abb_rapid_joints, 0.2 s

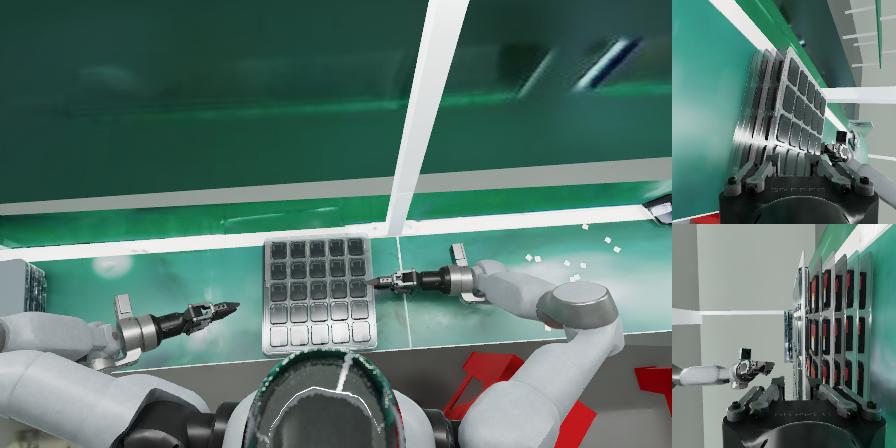R joints -13 50 -89 59 113 -29 -77, 359 -72 85, -8 100 0, 0 0 -100, 22. L joints 117 21 -2 -110 -139 2 51, 275 238 143, 41 -79 -46, 21 -41 89, 28. Camera 10 -12 1287, 39 2 -92, 4 -100 -1
T_ROB_R: MoveAbsJ [-12.6,50.2,-88.7,58.8,112.7,-29.2,-77.3], vmax, fine, tool0;
T_ROB_R: g_MoveTo 22.2;
T_ROB_L: MoveAbsJ [117.1,21.2,-1.6,-110.4,-139.3,1.9,50.7], vmax, fine, tool0;
T_ROB_L: g_MoveTo 28.2;

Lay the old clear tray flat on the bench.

T_ROB_R: MoveAbsJ [-12.8,50.7,-88.8,59.2,112.7,-29.1,-76.3], vmax, fine, tool0;
T_ROB_R: g_MoveTo 22.9;
T_ROB_L: g_MoveTo 27.8;
